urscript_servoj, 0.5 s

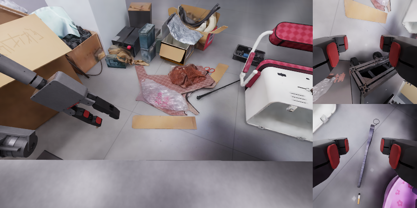R joints 73 -72 118 90 -5 -61 -125, 216 -936 129, 16 -54 -83, -96 -29 0, 106. L joints -122 -73 102 -116 -67 119 -54, 461 242 374, 0 -54 -84, 1 -84 54, 106. Torso joints 36. Base. Camera 139 0 969, 57 0 -82, 0 -100 0
servoj([1.2814, -1.2619, 2.0561, 1.5752, -0.0816, -1.0706, -2.1799]) # right
rq_move(0) # right
servoj([-2.1338, -1.2781, 1.7798, -2.0166, -1.1610, 2.0812, -0.9386]) # left
rq_move(0) # left
set_torso([0.036])
set_base([0.000, 0.000, 0.0000])

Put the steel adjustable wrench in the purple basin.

servoj([1.4572, -1.2725, 2.0244, 1.4621, -0.1491, -1.2416, -2.0180]) # right
rq_move(1) # right
set_base([0.000, 0.000, 0.0030])
